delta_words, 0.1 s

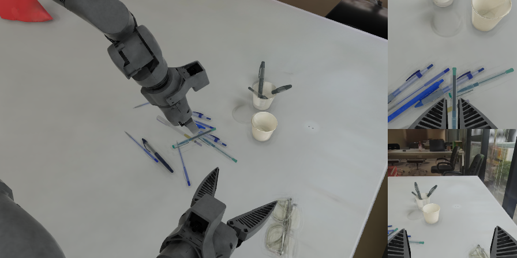R 98 643 326, 54 35 76, 82 -3 -57, 119. L 0 764 567, 31 93 17, 47 0 -88, 15. Camera 825, 0 81 59, 100 0 0

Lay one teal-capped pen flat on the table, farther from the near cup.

L right 1 down 7 near 2 tipaway 0 open 1
